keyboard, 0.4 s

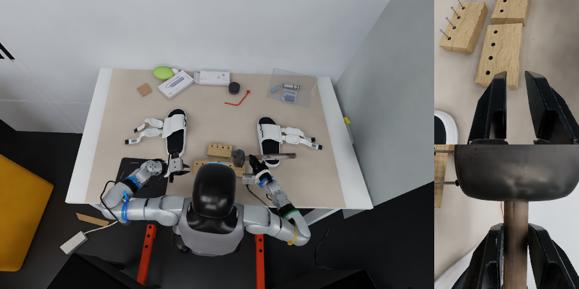R 166 947 451, -44 18 88, -8 -98 16, 20. L -108 941 393, 79 57 22, 12 21 -97, 16. Camera 1037, 2 88 48, 100 -2 0

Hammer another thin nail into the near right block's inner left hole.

R> a2 r28 w4 i9 j5 x20 L> a107 f10 s12 i7 e13 j21
